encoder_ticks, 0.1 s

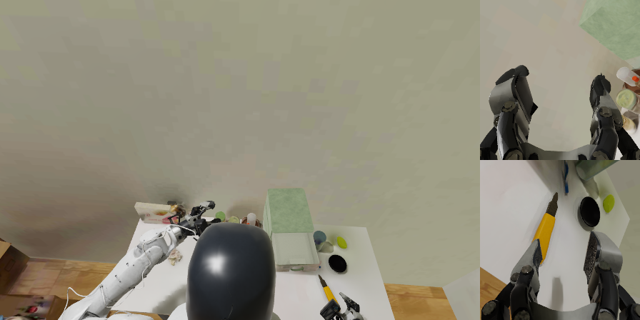R joints -154 -73 140 -132 -100 -32 -13, 225 -417 110, 83 17 -53, 52 -60 61, 52. L joints 70 -40 -73 -128 85 -22 -6, 440 88 357, 63 -78 -2, -46 -35 -82, 65. Camera -76 -33 1198, 69 4 -72, 6 -100 1
293,1222,3640,545,910,1683,1904,52,2843,1596,1217,588,3018,1801,1980,65

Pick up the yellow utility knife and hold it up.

322,1236,3663,513,1033,1602,2075,58,2782,1595,1261,624,3096,1774,2080,58
